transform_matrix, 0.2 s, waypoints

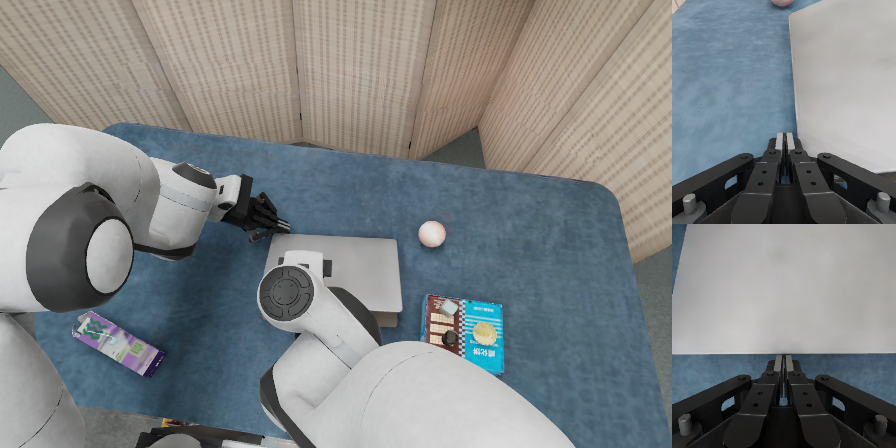R 330 42 104, 16 0 -99, 11 -99 1, 1. L 542 158 26, 9 -76 -64, -99 -10 -1, 1. Camera 153 -42 897, 43 7 -90, 17 -99 0
right matrix: 0.981 0.106 0.162 0.330 0.107 -0.994 0.003 0.042 0.161 0.015 -0.987 0.104; gripper: 0.001
left matrix: 0.056 -0.995 0.086 0.542 -0.642 -0.102 -0.760 0.158 0.765 -0.013 -0.644 0.026; gripper: 0.001

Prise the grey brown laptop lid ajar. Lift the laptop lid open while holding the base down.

right matrix: 0.974 0.097 0.204 0.343 0.097 -0.995 0.011 0.047 0.204 0.009 -0.979 0.102; gripper: 0.000
left matrix: 0.056 -0.996 0.066 0.545 -0.641 -0.086 -0.763 0.182 0.766 0.000 -0.643 0.043; gripper: 0.000
